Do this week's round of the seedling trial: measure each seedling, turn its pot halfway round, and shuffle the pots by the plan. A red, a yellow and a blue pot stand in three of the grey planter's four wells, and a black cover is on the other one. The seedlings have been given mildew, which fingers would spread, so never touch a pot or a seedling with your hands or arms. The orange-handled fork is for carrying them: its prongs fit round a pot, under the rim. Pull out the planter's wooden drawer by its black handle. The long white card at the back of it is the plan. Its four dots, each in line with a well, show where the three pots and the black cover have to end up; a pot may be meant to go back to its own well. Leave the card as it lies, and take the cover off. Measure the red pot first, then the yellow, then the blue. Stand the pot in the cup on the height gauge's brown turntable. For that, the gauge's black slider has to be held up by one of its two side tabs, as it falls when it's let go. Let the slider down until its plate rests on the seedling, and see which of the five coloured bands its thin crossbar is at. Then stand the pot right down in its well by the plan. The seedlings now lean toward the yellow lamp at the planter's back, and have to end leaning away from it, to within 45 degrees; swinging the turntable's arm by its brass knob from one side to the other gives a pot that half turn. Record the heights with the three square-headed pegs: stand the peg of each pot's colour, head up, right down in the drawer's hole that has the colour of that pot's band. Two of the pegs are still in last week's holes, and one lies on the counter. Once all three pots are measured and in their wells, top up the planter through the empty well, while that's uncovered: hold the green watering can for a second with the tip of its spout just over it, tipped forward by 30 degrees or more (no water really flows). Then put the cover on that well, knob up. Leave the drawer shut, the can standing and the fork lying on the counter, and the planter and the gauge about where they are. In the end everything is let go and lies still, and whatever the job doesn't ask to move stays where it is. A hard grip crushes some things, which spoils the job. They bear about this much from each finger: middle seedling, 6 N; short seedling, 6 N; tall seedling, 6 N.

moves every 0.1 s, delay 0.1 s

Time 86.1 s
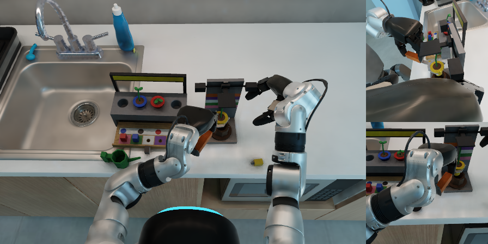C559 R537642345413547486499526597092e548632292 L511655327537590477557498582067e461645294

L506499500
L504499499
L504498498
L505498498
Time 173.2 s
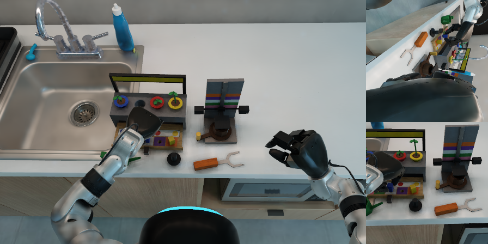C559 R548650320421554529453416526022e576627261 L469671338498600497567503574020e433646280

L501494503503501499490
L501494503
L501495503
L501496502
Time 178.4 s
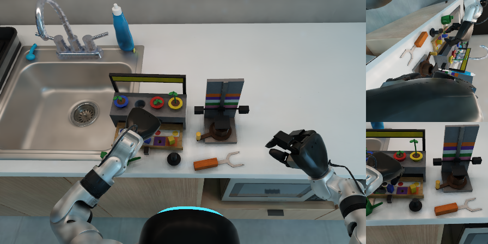C559 R548650320421554529453416526022e576627261 L467669339499600500567501574026e431645278

L472477502502502491505
L476489502502502490505
L479497503502502491500
L482498503502501493500
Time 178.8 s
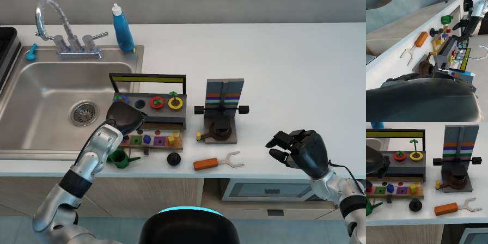C559 R548650320421554529453416526022e576627261 L457664339507600501567494574027e427641275

L489497503502501495500
L492500502501500496505
L493501502501500496505
L492503501501500496505
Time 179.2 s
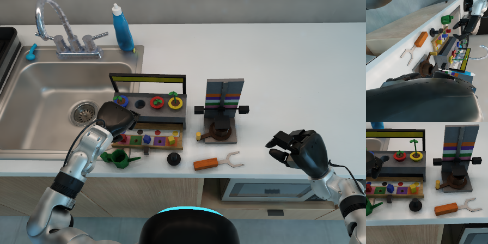C559 R548650320421554529453416526022e576627261 L453665339511599502568491573027e425641273

L492502502501500497505
L493502502501500497500
L493502502501500497500
L493502501502500497500
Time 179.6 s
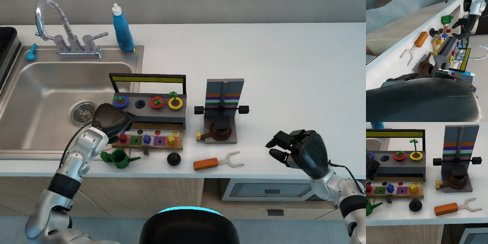C559 R548650320421554529453416526022e576627261 L451667339513599503568490573028e425641273

L495500501501500497500
L498498501
L500496502
L500496502
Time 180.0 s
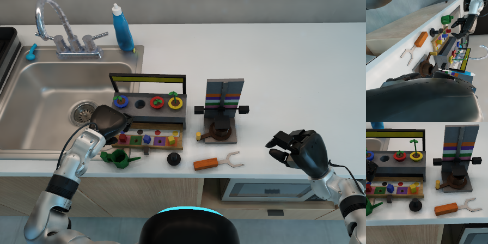C559 R548650320421554529452416526022e576627261 L450668339514599502568489573028e425641272

L500496502
L501495502
L501496502
L500497501
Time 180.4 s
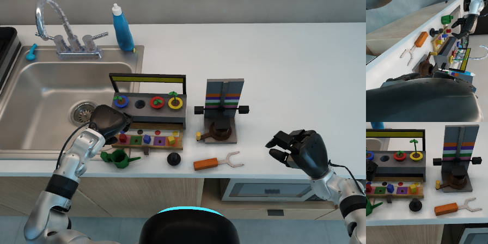C559 R548650320421554529452416526022e576627261 L450667340515599503568488573028e425641272

hold
hold
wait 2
L501506499
L502512498
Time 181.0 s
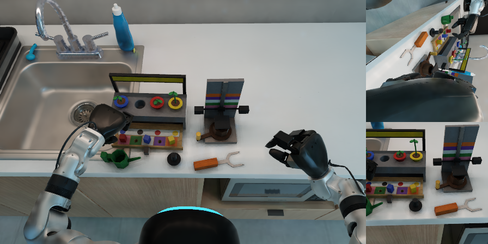C559 R548650320421554529452416526022e576627261 L450667340515599504567487573028e425641272

L502516499
L501518499
L500515499
L499513499
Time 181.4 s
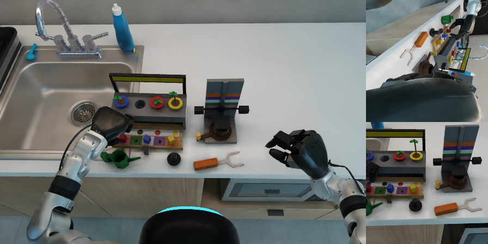C559 R548650320421554529452416526022e576627261 L451671340517598504567485572028e425642272

L499509499
L499507498
L500505498500500502478
L500505498500500502478
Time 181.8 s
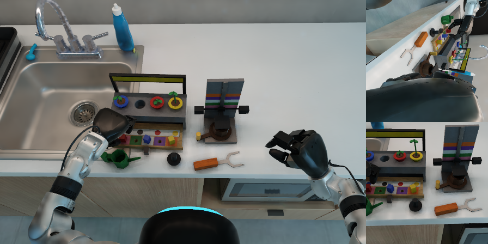C559 R548650320421554529452416526022e576627261 L451672340516599504567486573026e426643272

L500504498500500502484
L500504498499501501489
L500504498499501501489
L500504498499500501489
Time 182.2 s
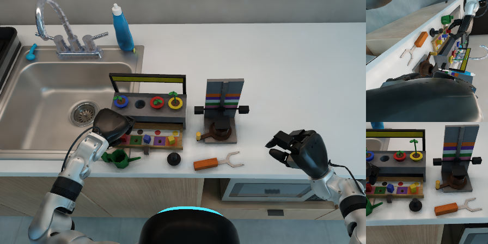C559 R548650320421554529452416526022e576627261 L451672340516599505567485573022e425643272

L500499499
L500494498
L500491499
L500488500
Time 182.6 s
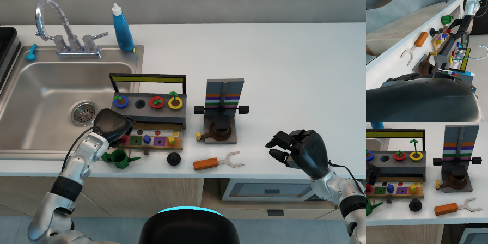C559 R548650320421554529452416526022e576627261 L451672339513599503568489573021e425643272

L500485501
L500483502
L508486502
L515490502
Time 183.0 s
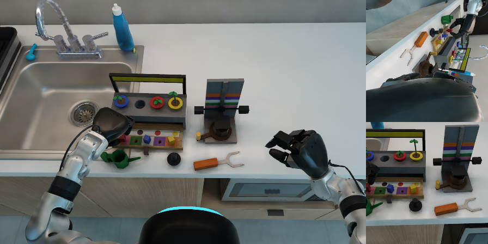C559 R548650320421554529452416526022e576627261 L451669339513599502568490573021e425642272

L515493502
L513494503
L512495503
L512494503
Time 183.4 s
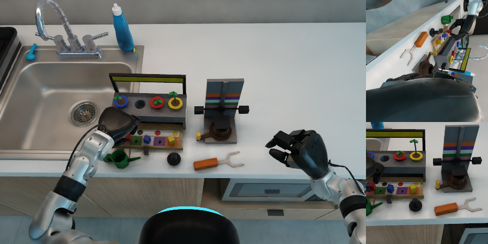C559 R548650320421554529452416526022e576627261 L457669338515599502567488573021e426643273

L510495502
L508494502
L506497502
L504500503
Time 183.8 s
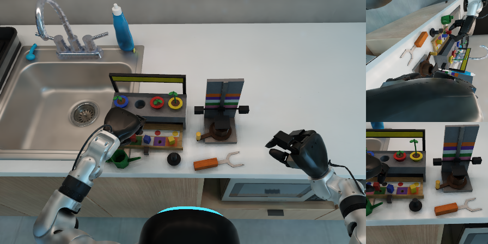C559 R548650320421554529452416526022e576627261 L459669338514599502567489573021e427644273

L503502503
L501500503
L500498503
L499497502
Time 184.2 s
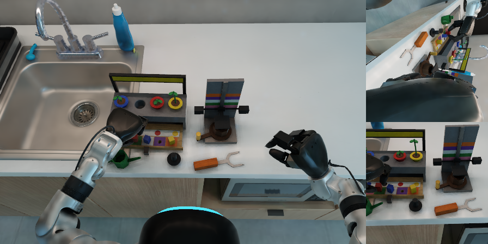C559 R548650320421554529452416526022e576627261 L460670338515599503568488573021e428645274

L499497502
L499497502
L499497502
L499497502
L499497502
L499498502
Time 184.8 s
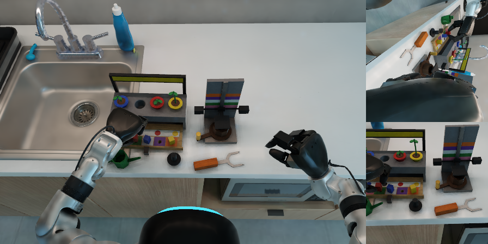C559 R548650320421554529452416526022e576627261 L460670339515599504567487573021e428645274

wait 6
L501500500
hold
hold
hold
L501502499
L501504499
L501505499
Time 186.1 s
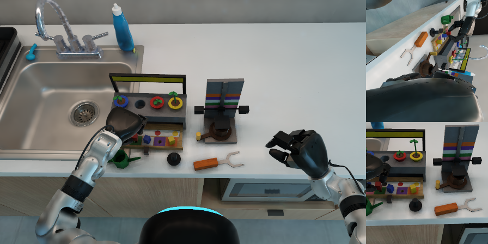C559 R548650320421554529452416526022e576627261 L460669339515599505567486573021e428645274

L501506499
L499507498
L499508498
L499509498
